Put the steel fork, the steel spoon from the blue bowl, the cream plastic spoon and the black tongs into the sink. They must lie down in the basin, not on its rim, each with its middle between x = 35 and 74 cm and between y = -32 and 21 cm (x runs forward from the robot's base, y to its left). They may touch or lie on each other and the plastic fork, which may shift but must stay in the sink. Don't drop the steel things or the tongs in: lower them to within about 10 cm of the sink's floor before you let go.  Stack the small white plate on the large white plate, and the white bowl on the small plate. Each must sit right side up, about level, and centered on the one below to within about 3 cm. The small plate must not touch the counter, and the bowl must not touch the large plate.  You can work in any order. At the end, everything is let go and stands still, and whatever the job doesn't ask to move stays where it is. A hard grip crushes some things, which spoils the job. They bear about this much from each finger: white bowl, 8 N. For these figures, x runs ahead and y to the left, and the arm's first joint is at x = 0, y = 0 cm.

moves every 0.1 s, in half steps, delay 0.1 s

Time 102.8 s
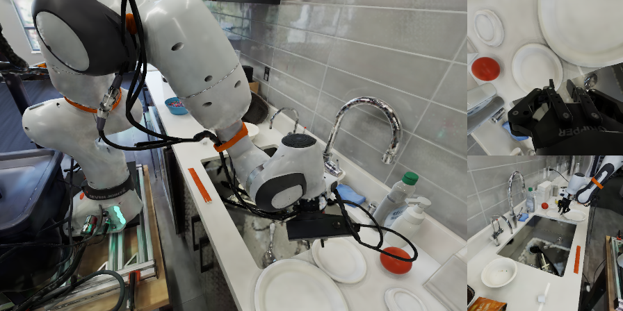C534 R565643348532595496406532511033e460508347

R513520492501498510500
R513514490499500508500
R511510493
R511506493
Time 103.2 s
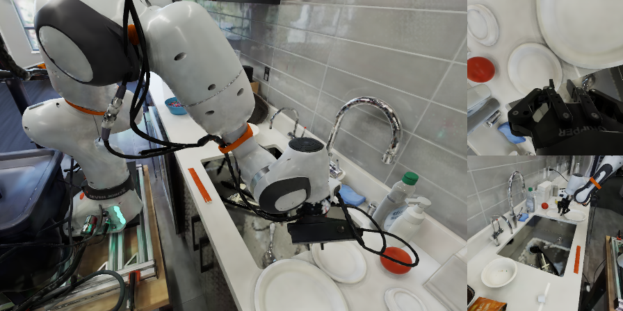C534 R565645348529596498405529510033e461510345

R511502495
R509502493
R509502495
R506504497
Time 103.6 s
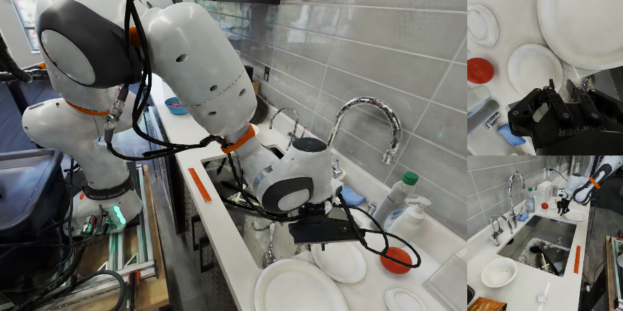C534 R566645347528596497404528510033e461511345

R504504500
hold
hold
hold
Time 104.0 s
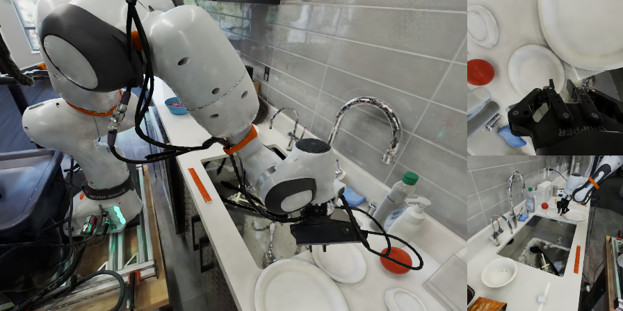C534 R567645347527596497404527510033e462511344

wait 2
R498512500
R498526500500500498500
R498532498
R500534498
R506526497
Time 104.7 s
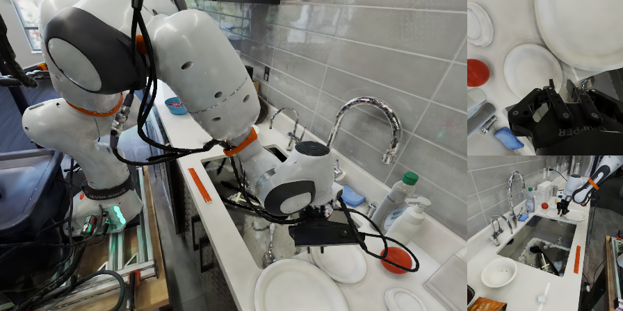C534 R565649347525597497404525510033e463513344

R508518497501500494500
R510514497501500494500
R510512497499500492500
R510512499499500492500
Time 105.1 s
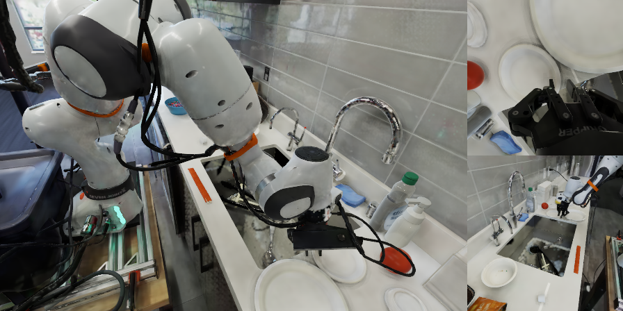C534 R565651347525597497404525510033e464514344

R508512499499500492500
R508512501501500494500
R508512499501500494500
R508512499501500494487
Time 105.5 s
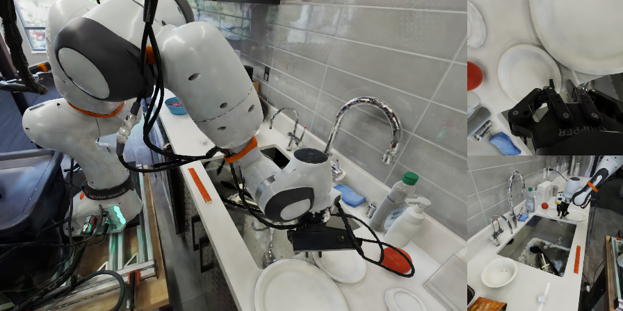C534 R566652347525597497404525510033e465515344

R506512499501500494487
R504512501501500494489
R504510501501500494500
R504510501
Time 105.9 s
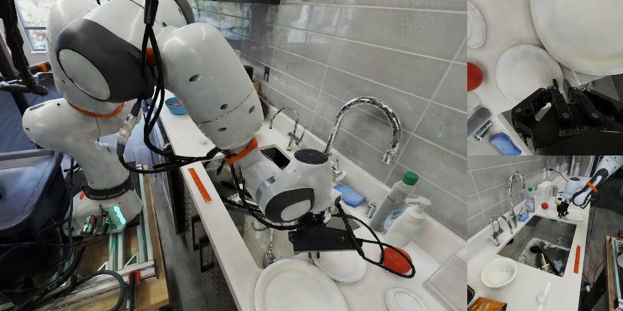C534 R566652347525597497404525510019e465515344

R504510501
R502510502
R500510502
R498510502
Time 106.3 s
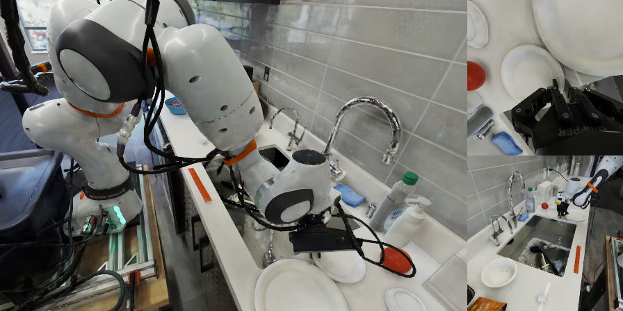C534 R567652347527596496404528510019e465515344

R498510502
R498510502
R498510502502500500481
R498510502502500500481
R498510502502500500484
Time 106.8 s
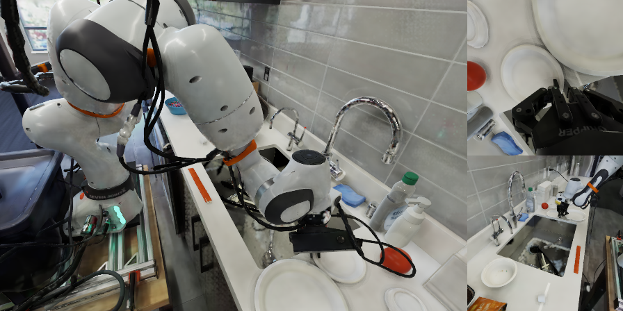C534 R567652347527596497404528510015e465515344

R496510502500500500486
R496510502500500500486
R496510502500500500486
R496510502
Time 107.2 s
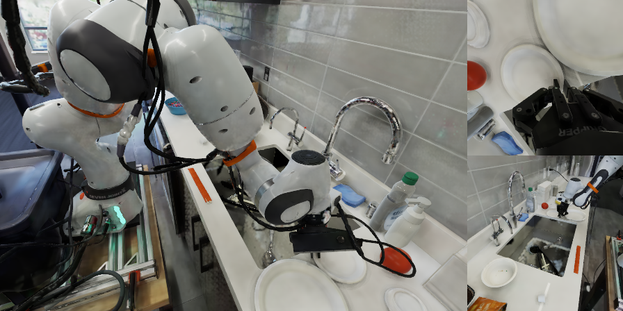C534 R567652347528596497405528510015e465515344

R496510502
R496510502
R494510503
R499502504
R501494506
R503474508503502496490
R503454510505502489490
R503424508509506477490
R497398504510508467490
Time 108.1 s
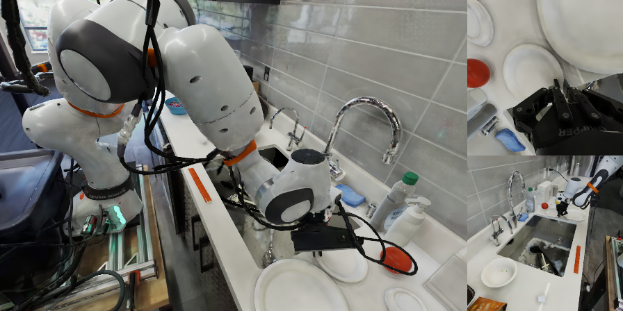C534 R570649348533594499406533511013e464514344

R484380500511510462488
R471372498509510461490
R465402496505508473492
R464436499500506488493
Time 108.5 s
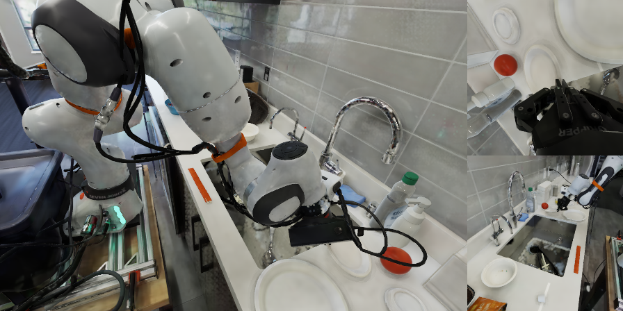C534 R572635348552586503416550518008e460509345

R468462502500504496493
R476474503
R480478501
R480480499
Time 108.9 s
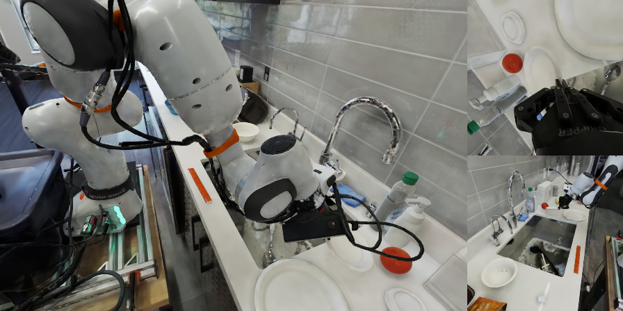C534 R570633348553585503416552519008e457506347

R481482496
R486484498
R492490499
R498496502
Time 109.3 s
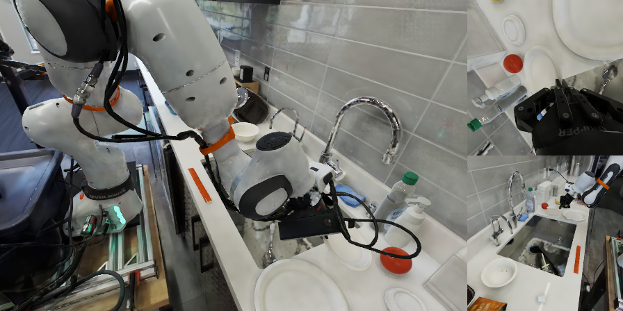C534 R568630348553585502417552519008e456504348

hold
R504504501
R504504500
R506504499
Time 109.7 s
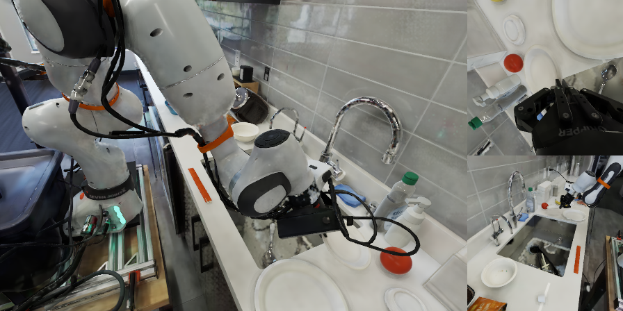C534 R567630348553585502417552519008e455504349

R504504500
R504504500
R504504500
R504504500
R504504500
R506504499
R506502499
R506502499
R506500497
R504500498
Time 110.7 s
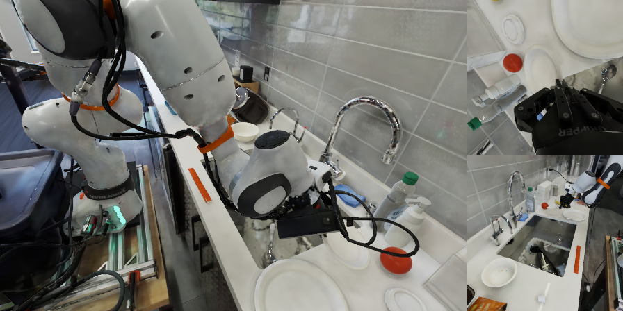C534 R568630348553585502417552520008e455504349

hold
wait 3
R482500488496504502493
R467500476496508502493
R451500464494512503493
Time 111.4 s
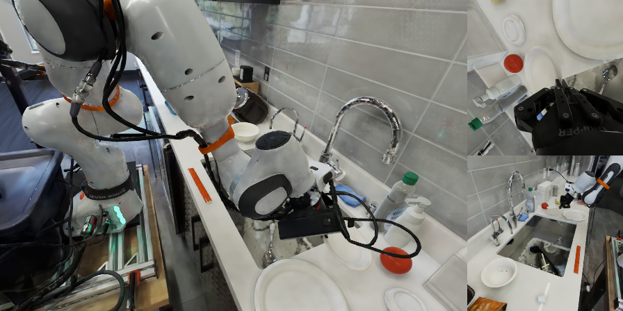C534 R568631346553585501417552520008e456504349

R441494461494514503493
R433486466492516503493
R430480469492516501493
R430478470494518501493
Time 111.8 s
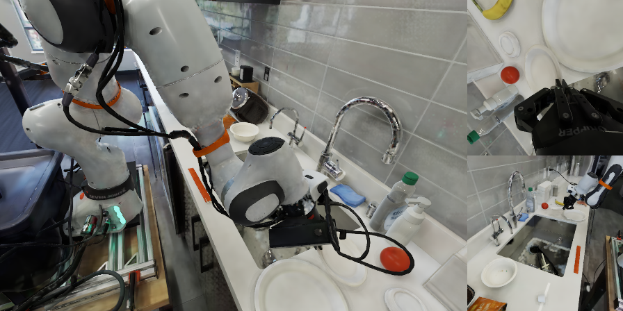C534 R561633339551586495417550523008e456502353

R430476472494518501493
R430476470496520500493
R430476470496520500493
R430478470498520498493
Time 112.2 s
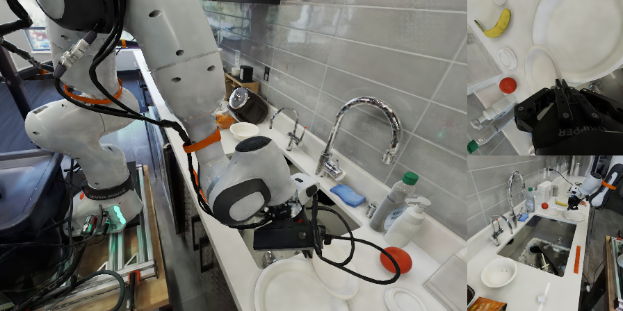C534 R553633333548587488418550528008e455499360

R430478472498520498493
R430480470496518499493
R430482470496516500493
R432490472494516501493
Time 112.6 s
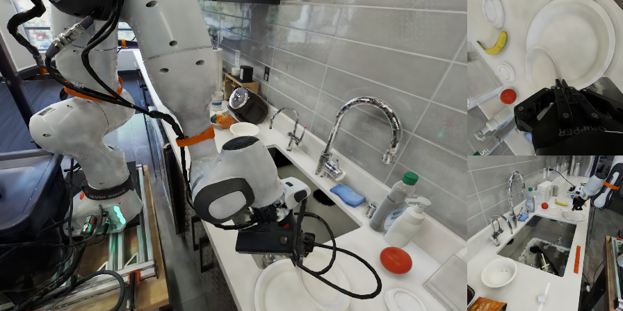C534 R544633327546587482420549534008e455497365

R434496472494514499493
R443510479496510499493
R452522486
R464520488
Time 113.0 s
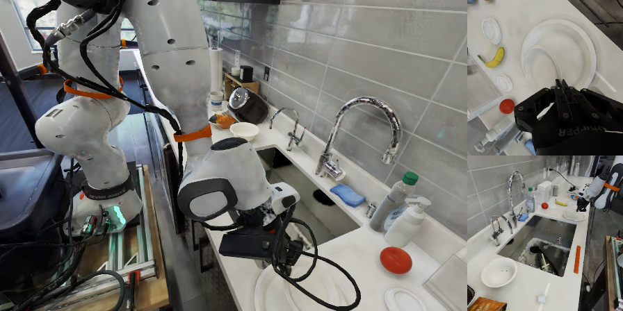C534 R537635323543587478422549538008e455497369

R472524485
R480524486
R485522490
R487520490
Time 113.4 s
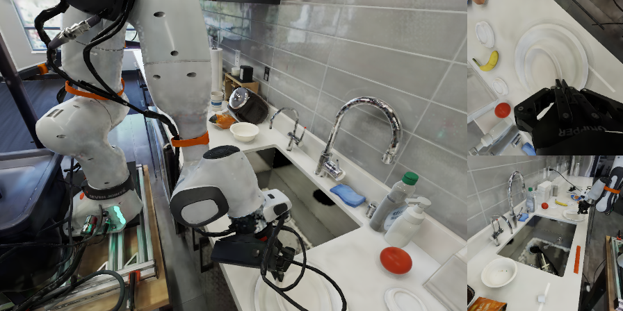C534 R534640322543587478422548539008e458499368

R489514489
R491510489
R492510487
R490514487
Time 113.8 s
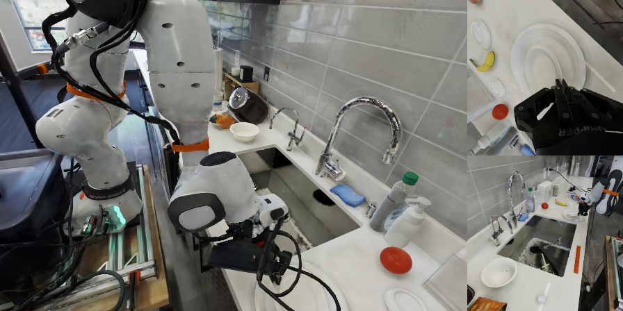C534 R534642322544587478422549539008e461501368

R491516489
R489514489498500498517
R489512489498500500517
R489512489496500500516
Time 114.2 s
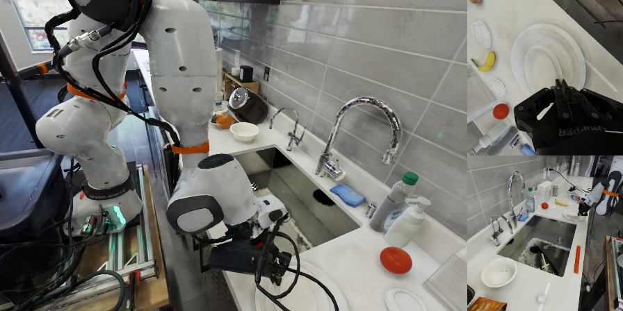C534 R533643322545587478422549539017e462502367

R495504489496500499508
R499496490e498500496
R501492492e494496497
R498494498
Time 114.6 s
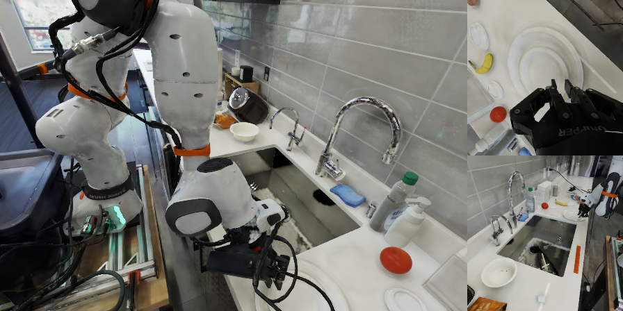C534 R533644320545586477422550538025e464503367

R494494503
R492496503
R494496503
R497496504
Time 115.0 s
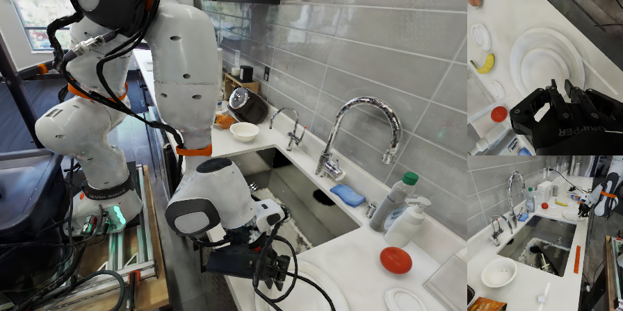C534 R532644320545586477423551538025e464503367

R498494502
R498494502
R500494502
R500496500
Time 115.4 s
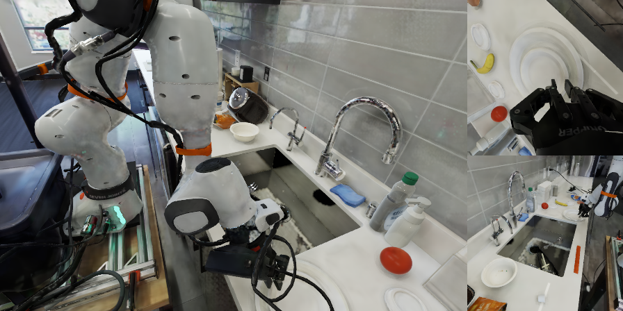C534 R532644321545586477423551538025e463502366

hold
hold
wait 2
R500460518500498504507
R500420534502494504507
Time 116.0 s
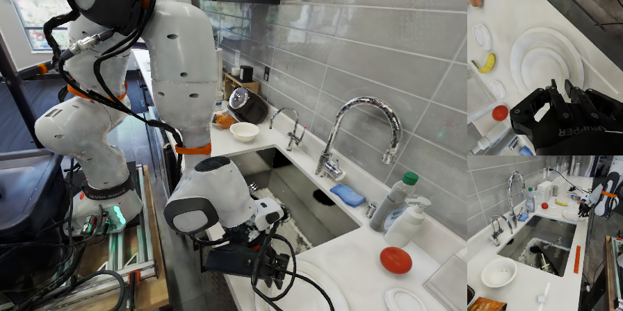C534 R532643321546586477423551538026e460500367

R512414549503490506505
R519420558503488506500
R521440558503488506500
R525460555503490506500
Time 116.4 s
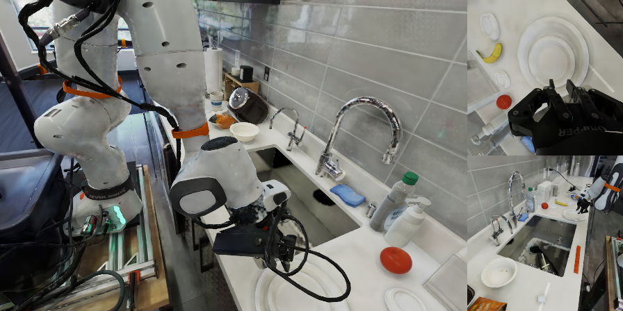C534 R536632328546587480420550533032e451494369

R525474555503492506500
R527480553503492506500
R527484555503494506500
R525486555500494504500
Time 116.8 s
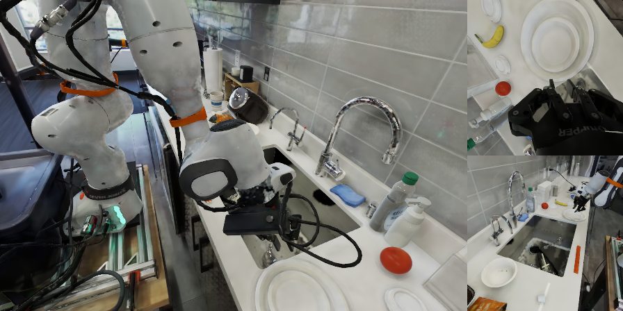C534 R540628338545588485417548528032e446491370

R523488556500496504500
R520490562500496504500
R519494568500496504500
R515494571500496504500
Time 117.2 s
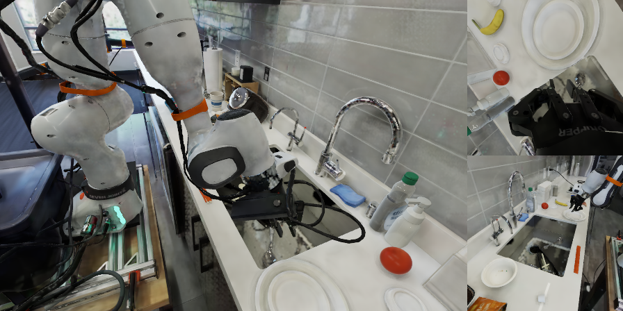C534 R542626347545588487415547524032e444490372

R511496571500492504500
R509496569500488502500
R504498566500486502500
R501500568500484500500
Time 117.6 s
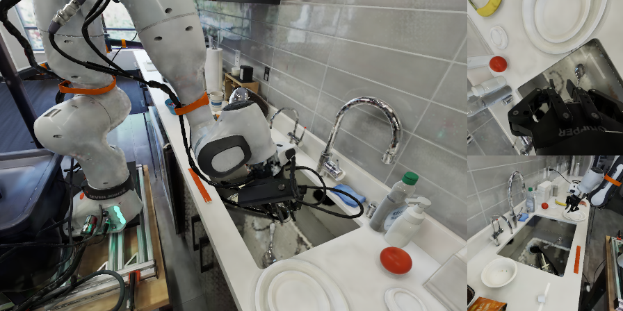C534 R545625358545589490413546519032e443490375

R499500569500482500500
R499500571500480500500
R499500573500480500500
R499500575500480498500
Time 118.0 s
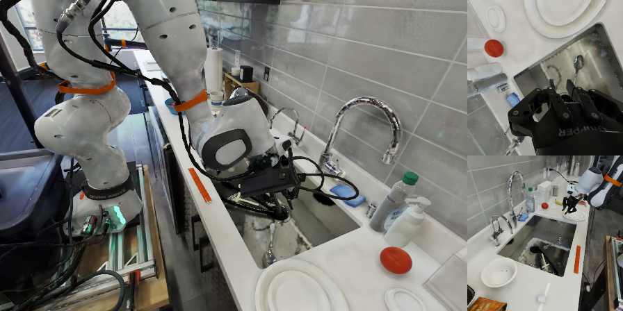C534 R544625369546589495412546511032e443489377

R499500571500480498500
R499500571500482498500
R499500573501482496500
R499502575501482496500
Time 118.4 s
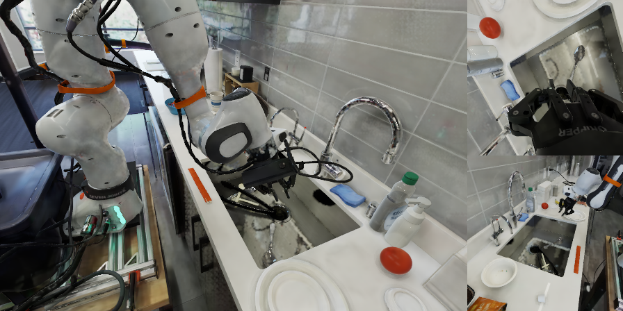C534 R544625379546589498411546502032e443489379

R499502575501482496500
R499502575501484496500
R499502573501484496500
R501502572501486496500
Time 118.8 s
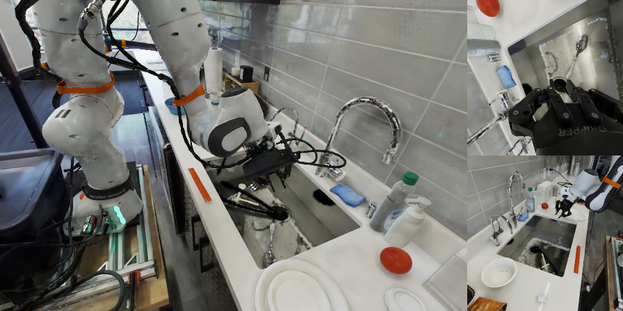C534 R543625390546589503412547494032e443489382

R499504573503486496500
R499504573503486496500
R499506571502486498500
R499506569502486498500
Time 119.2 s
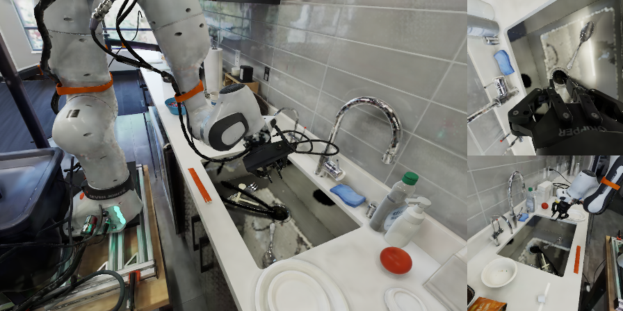C534 R542625401547588507413547487032e443489386

R499508571502486498500
R499508571501486496500
R499510571501484496500
R497512573501484496500
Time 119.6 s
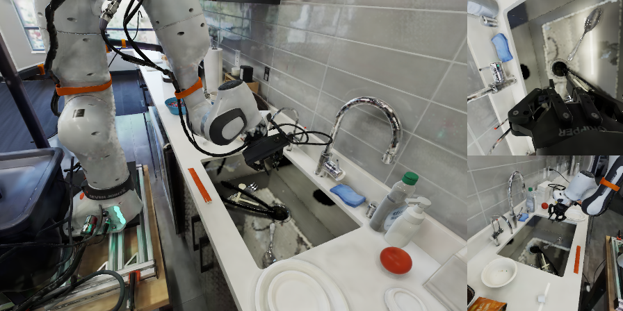C534 R541625412547588511414548480032e442489388

R497514571502484498500
R499514569502486498500
R499514569501486496500
R499514573501486496500
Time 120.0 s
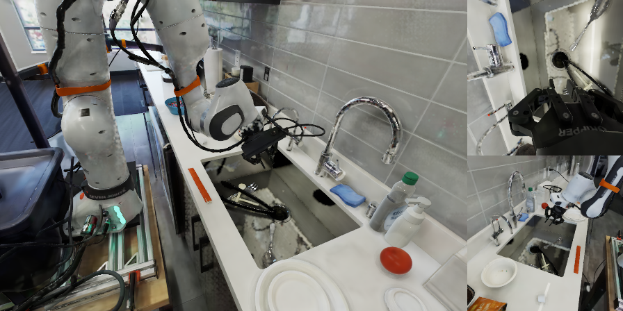C534 R538625422546588514416548473032e442489391

R498516577501484496500
R497516575501484496500
R501514572501484496500
R501514572501486496500
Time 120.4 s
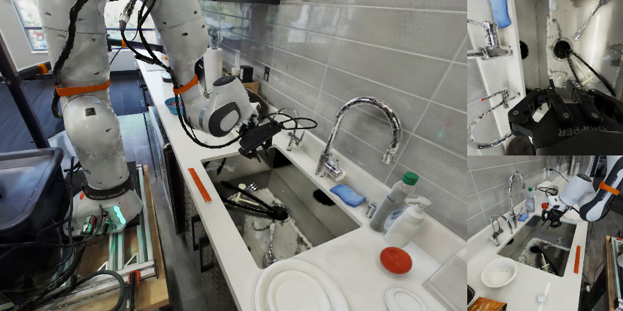C534 R535626433545587519419548466032e442490394

R501514574501486496500
R502514578503486496500
R500516579503486494500
R500516579503486494500
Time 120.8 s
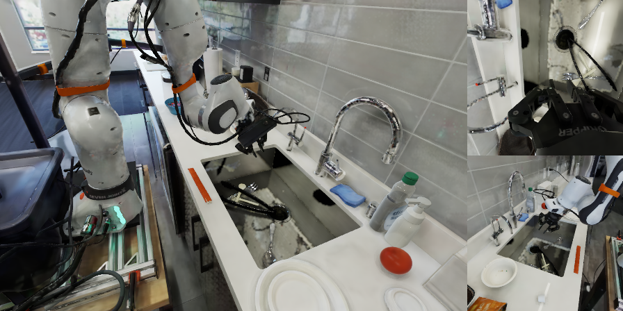C534 R531627442544587523422549461032e443491398

R498518579503486494500
R498516579505484493500
R500516577505486491500
R497516575505486491500
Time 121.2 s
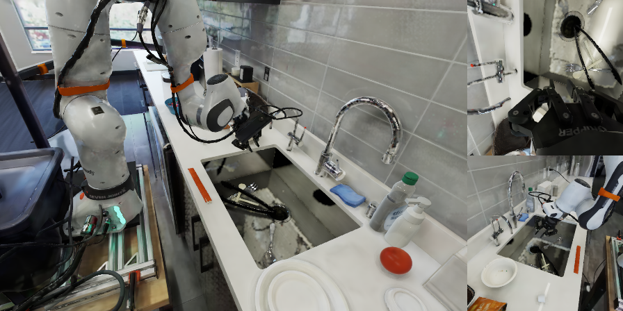C534 R528628453544586528427552456032e443492402

R494518577503486492500
R492518580503486494500
R492518578503486494500
R493516575505486491500
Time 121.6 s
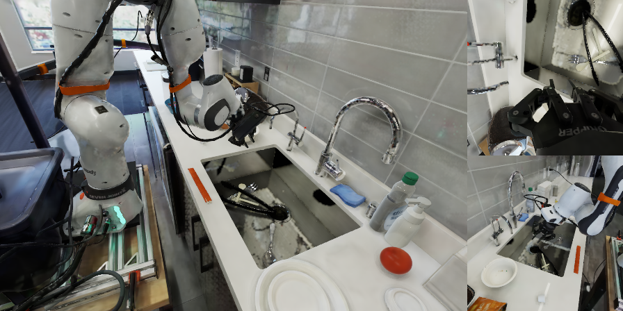C534 R523629462543584532431554451032e443493406

R491518576505486491500
R488518578505486491500
R486520580505484493500
R484520581505484493500
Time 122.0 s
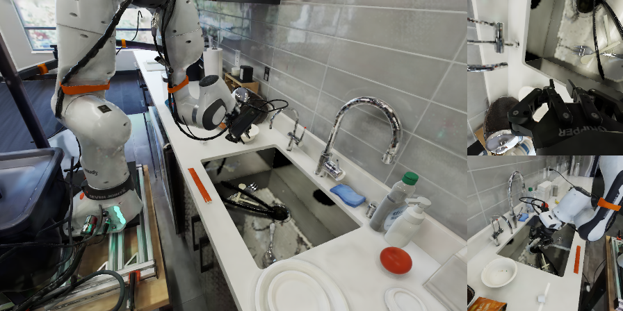C534 R519630472542583537436556447032e443495410

R484520581505486493500
R484520579505486493500
R480520579505486491500
R480520579505486491500
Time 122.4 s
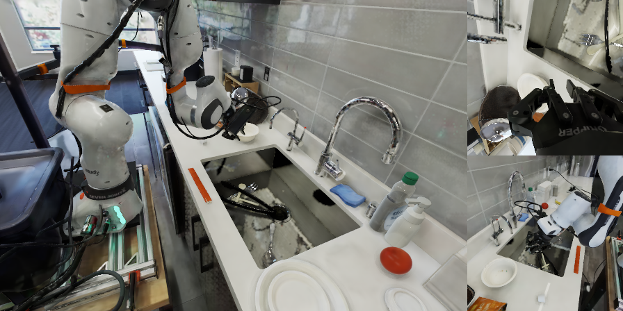C534 R514631481541581542441558444032e443497415

R479520575505486493500
R483520571503488494500
R489518560503490494500
R498514547503494496500
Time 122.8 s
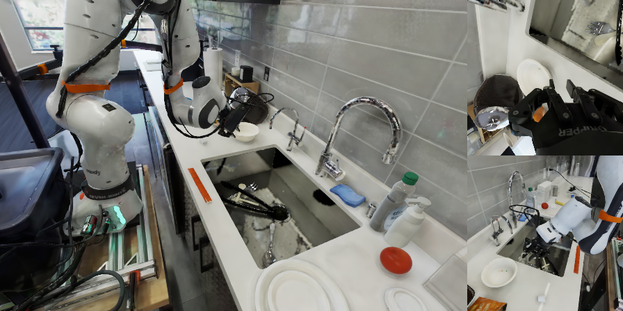C534 R510632489540580545446560441032e443498419

R499514542503494496500
R503514538503494496500
R501514538503494496500
R499514538503496496500
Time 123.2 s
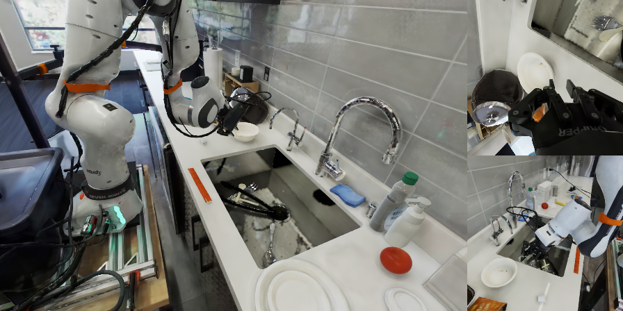C534 R508632492539579546448561440032e442499421

R497516539503496496500
R497516539503496496500
R498514534503496496500
R504514530503496496500
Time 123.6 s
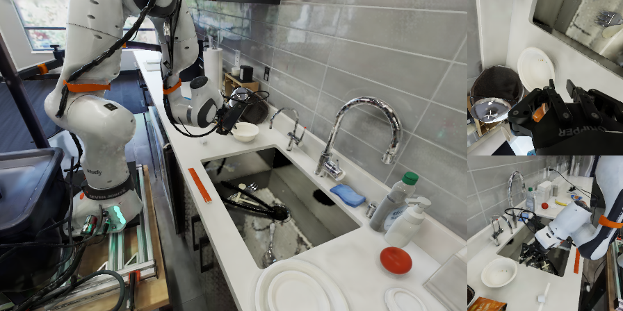C534 R507632495539579547450561439032e442500422

R507512523
R509512521
R509512521
R509512521
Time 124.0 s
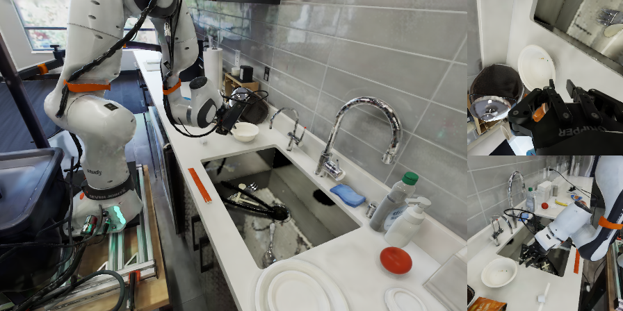C534 R507632496539578548451562439032e442501423

R506512517
R505510511
R505506505
hold
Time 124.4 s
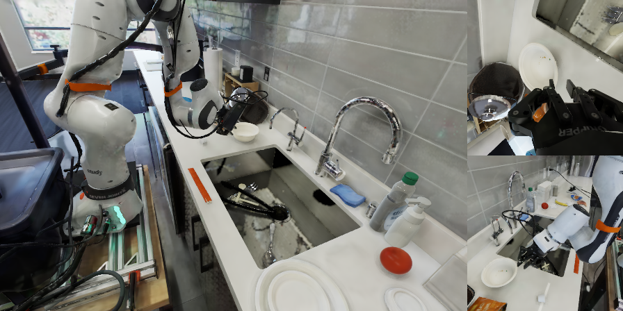C534 R507634498539578549453563438032e443502425

hold
R498496498
R498496498
R496496499
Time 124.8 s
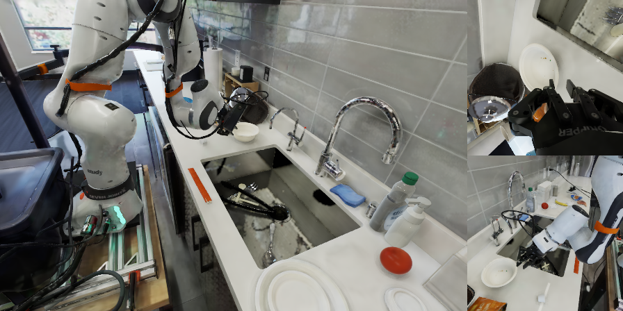C534 R508634498540577549452563439032e443503426

R496496499
R498496496
R498496496
R498496496
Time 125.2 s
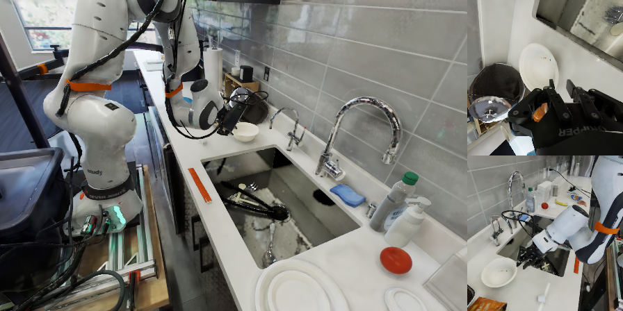C534 R508634498540577549452563439032e443503426

R498496496
R498496496
R498498496
R498498496
R496500497
R495502495
